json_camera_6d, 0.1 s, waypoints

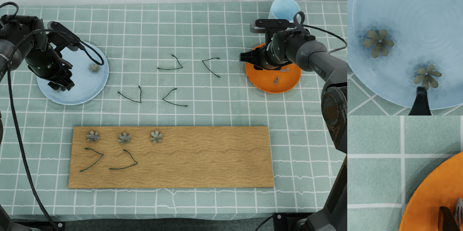R 233 -142 938, -1 -1 100, 100 2 1, 17. L -279 -86 853, -1 32 95, 77 61 -19, 43. Camera 847, 2 -34 -94
{"right": {"position": [0.233, -0.142, 0.938], "rotation": [0.016, -1.000, -0.008, 1.000, 0.016, 0.011], "gripper": 0.017}, "left": {"position": [-0.279, -0.086, 0.853], "rotation": [0.641, -0.725, 0.250, 0.767, 0.611, -0.195], "gripper": 0.043}}

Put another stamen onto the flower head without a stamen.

{"right": {"position": [0.233, -0.142, 0.938], "rotation": [0.020, -1.000, -0.009, 1.000, 0.020, 0.008], "gripper": 0.018}, "left": {"position": [-0.292, -0.089, 0.852], "rotation": [0.662, -0.704, 0.258, 0.749, 0.630, -0.205], "gripper": 0.043}}
